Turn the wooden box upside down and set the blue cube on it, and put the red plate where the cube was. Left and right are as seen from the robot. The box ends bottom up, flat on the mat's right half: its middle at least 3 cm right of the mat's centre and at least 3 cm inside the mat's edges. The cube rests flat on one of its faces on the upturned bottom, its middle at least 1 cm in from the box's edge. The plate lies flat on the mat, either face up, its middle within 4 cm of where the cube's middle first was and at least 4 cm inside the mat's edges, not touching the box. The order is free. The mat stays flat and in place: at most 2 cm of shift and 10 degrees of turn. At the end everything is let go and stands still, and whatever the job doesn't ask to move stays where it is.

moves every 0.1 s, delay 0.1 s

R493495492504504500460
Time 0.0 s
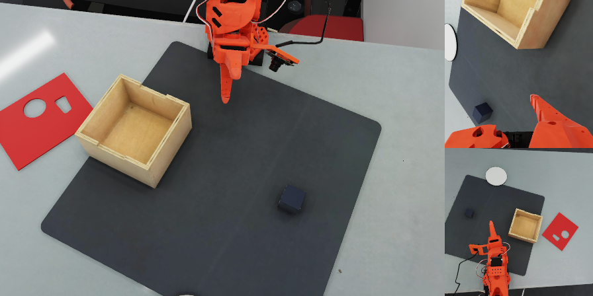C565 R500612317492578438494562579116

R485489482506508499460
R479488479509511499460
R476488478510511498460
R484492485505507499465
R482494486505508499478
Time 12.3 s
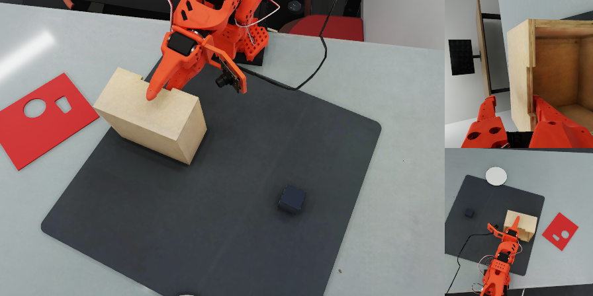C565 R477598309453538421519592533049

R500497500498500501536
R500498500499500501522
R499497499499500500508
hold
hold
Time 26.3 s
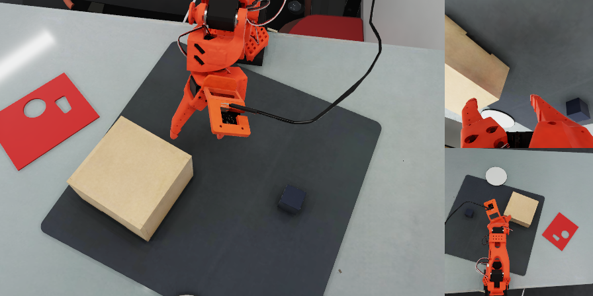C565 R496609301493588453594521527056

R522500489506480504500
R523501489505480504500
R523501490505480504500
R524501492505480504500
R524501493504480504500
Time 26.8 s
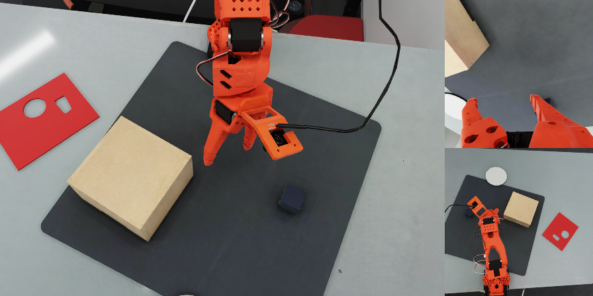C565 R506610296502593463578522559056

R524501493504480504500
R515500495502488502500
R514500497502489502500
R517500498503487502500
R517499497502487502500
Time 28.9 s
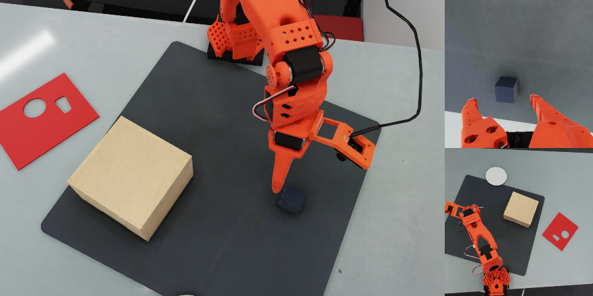C565 R522612293507597477544518588056

hold
R504507490
R506514483
R504511488
R503510491
R503513492
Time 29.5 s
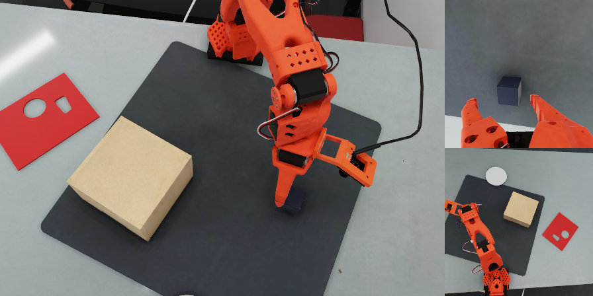C565 R523617289507597478543517589056

R502514493
R502508494
R502507496
R501507496
R501508497
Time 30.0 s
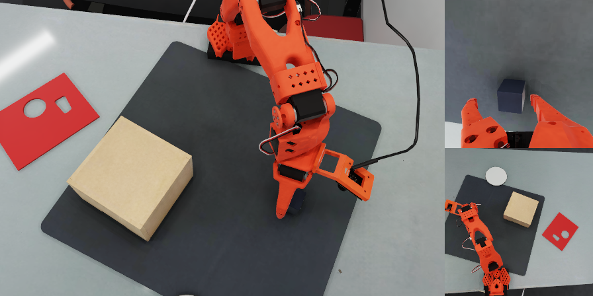C565 R524622287506597479543517589056

R501507497
R501506497
R501507497
R501505497
R501501498
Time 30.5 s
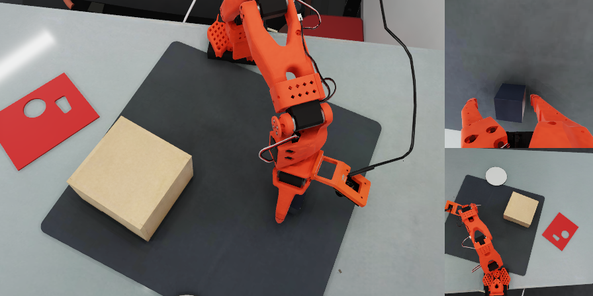C565 R524625286506598479543516589056

R501499498
R501499498
hold
R501499498
hold
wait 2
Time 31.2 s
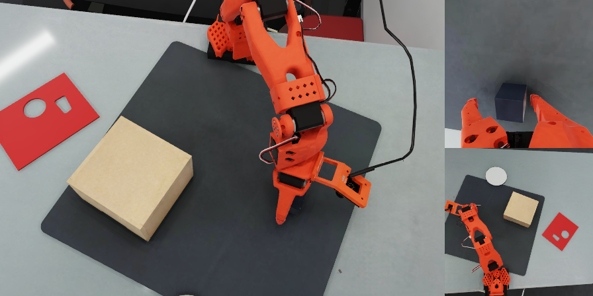C565 R524625286507597478543517589056

hold
R500501500500501500460
R500501500500501500460
R500501500501500500460
R499501501501500500474
R499501501501500500474
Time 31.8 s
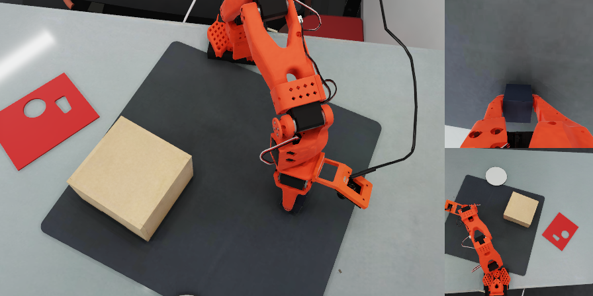C565 R525625285507597477543518588028

R499501502501500500474
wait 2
R490486502501504500490
R481472503500507500490
R470465500499512500490
R462465499499516500490
R462474498498516500490
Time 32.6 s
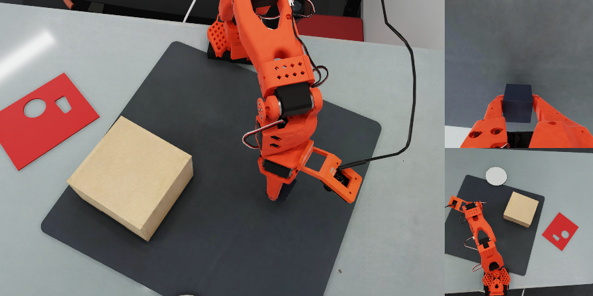C565 R515615287503598479554516583028

R464480497497515500490
R470487498498512500490
R470488499498513500490
R466488502499515500490
R471489501498512500490
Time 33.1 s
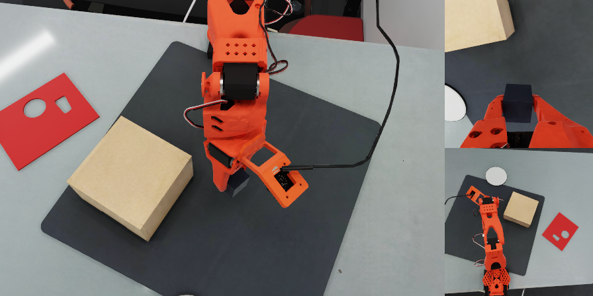C565 R498609287498598478572516567028

R471489503498512500490
R467489506498514500490
R472491505498512500490
R473492507499511500490
R472493508499512500490
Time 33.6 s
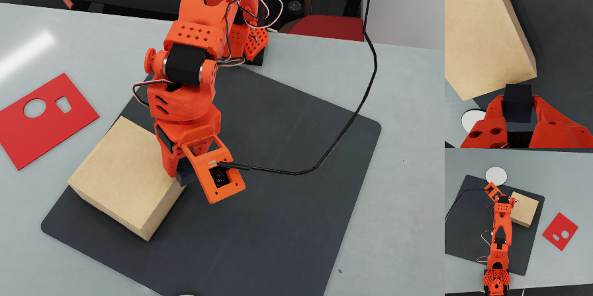C565 R485605290494597478584517551028

R478496506499510500490
R483500505499508500490
R483503506500507500490
R484503506500507500490
R490503504500505500490
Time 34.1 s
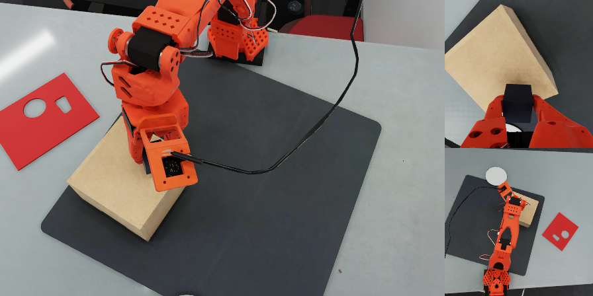C565 R476604293490597478591518538028

R492504503500503500490
R492505502499503500490
R491505502499504500490
R492504502500503500490
R492504503500503500490
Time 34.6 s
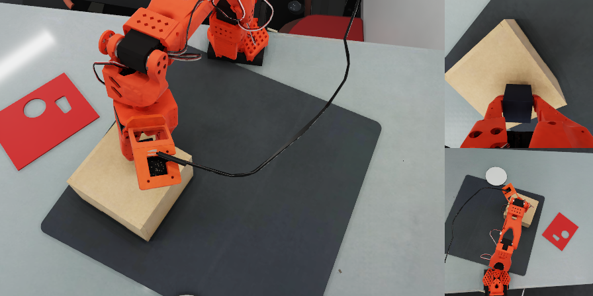C565 R473606294490597480592517534028

R492504502499504500490
R494503501499503500490
R496501501
R497500501
R497500501
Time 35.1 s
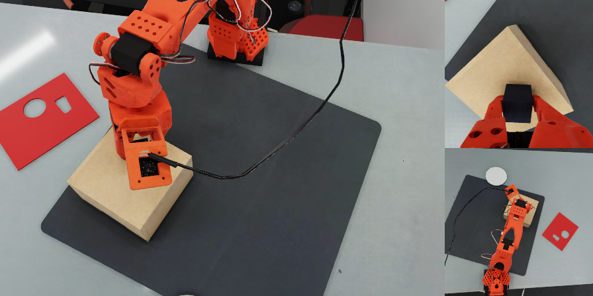C565 R471608295489597480593517532028

R498500500
R498500500
R498499500
hold
hold
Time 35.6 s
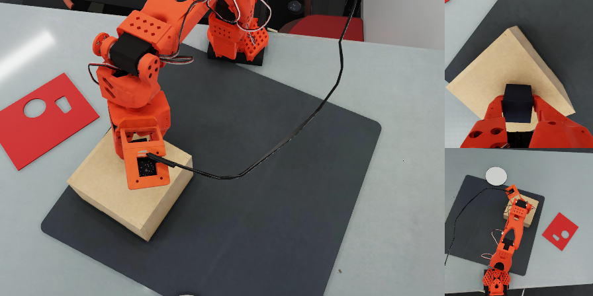C565 R471608295489597480593517531028

hold
hold
R500500500500500500519
R500500500500500500519
R500500500500500500516
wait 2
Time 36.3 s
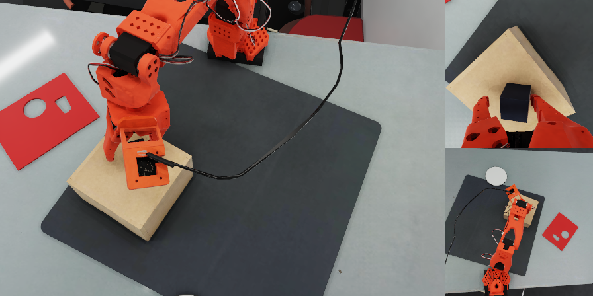C565 R471608295489597480593517531045

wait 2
R501483505500499501500
R502466510
R487474513500496504500
R473490515500494506500
R468497519502496505500
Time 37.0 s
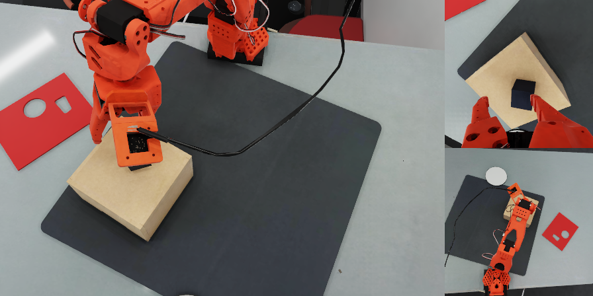C565 R465599300485597479591521536045

R482498511501497503500
R484503513503498501500
R478507518505495502500
R472508522505495502500
R484505513503497501500
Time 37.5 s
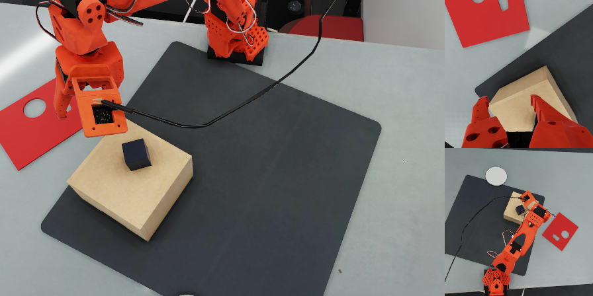C565 R453600309481597483586525544045

R487509514504498499500
R483515519506495499500
R479520524507496498500
R487512513504498498500
R489514514504498497500
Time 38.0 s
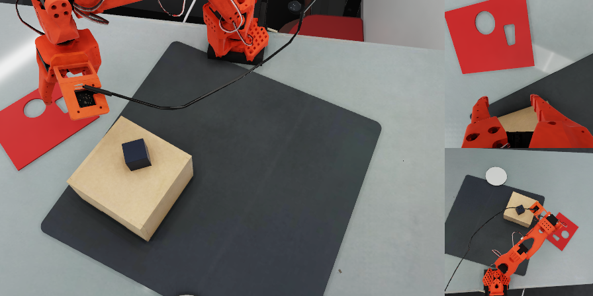C565 R446607318485598490585518550045

R486517519504496497500
R486519522505497496500
R489513514503497498500
R492511511502498498500
R494511510502498498500
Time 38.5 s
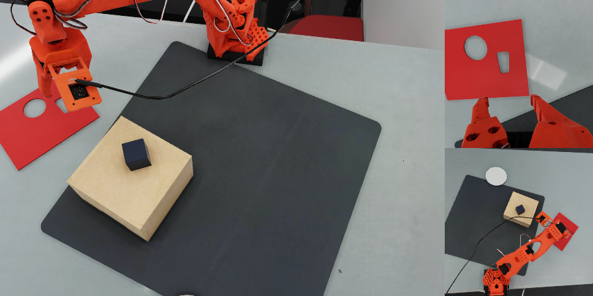C565 R440614326491599496582510556045

R495510509502498498500
R495508507
R496506506501498499500
R497506505
R497506505
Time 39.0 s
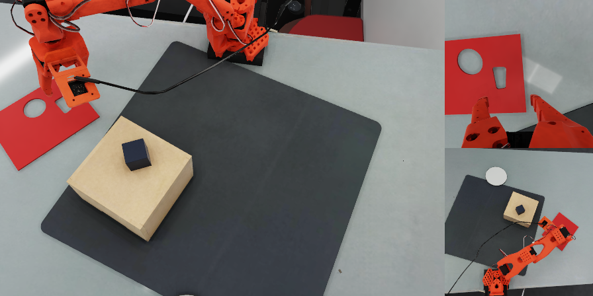C565 R438618330493600497581508558045

R498505505501499498500
R498505505
R498504504
R500502501
hold
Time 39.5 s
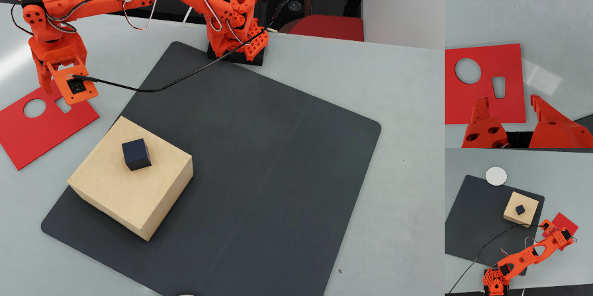C565 R437620332493600498581507558045

hold
hold
R500508499500498499493
R500513499501498498493
R501514500501499498495
R499508499
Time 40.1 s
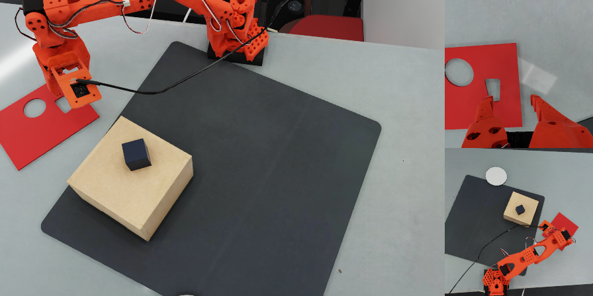C565 R437623332495600498580505559039

R500506500
R500507500
R501509499
R501510499
R501510500
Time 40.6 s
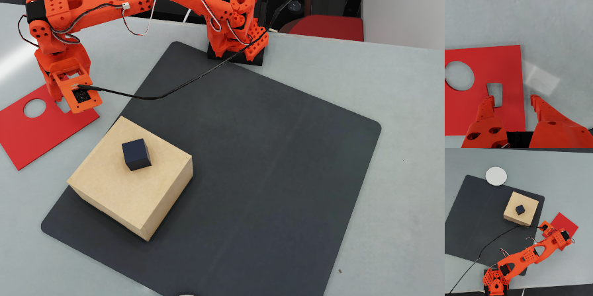C565 R436626332494600498580506559039

R501508500
R501505500
R501503500
R501502500
R501503500
R502503499
R501503500
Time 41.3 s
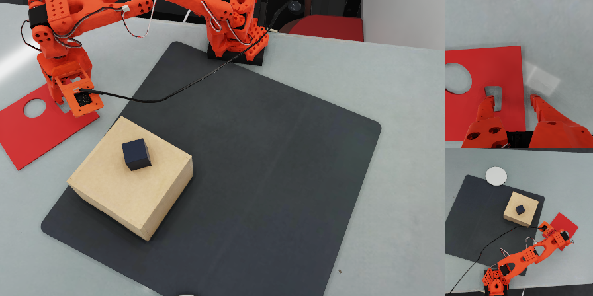C565 R436628332494600498580506559039

R501502500
R501502500
R501502500
R501502500
hold
R501501500500500499462
R501501500500500499462
